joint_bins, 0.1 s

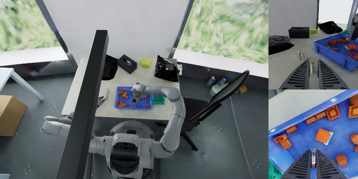R joints 30 -21 -124 -95 -4 -10 61, 544 -63 59, 23 -11 -97, 40 92 -1, 12. L joints -11 80 151 -90 -74 -50 -13, 513 299 72, 74 -57 -34, -61 -79 0, 27. Camera -133 -47 1361, 52 3 -86, 7 -100 1

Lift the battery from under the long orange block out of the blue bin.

128 128 128 129 128 128 128 0 129 127 128 129 127 127 128 63
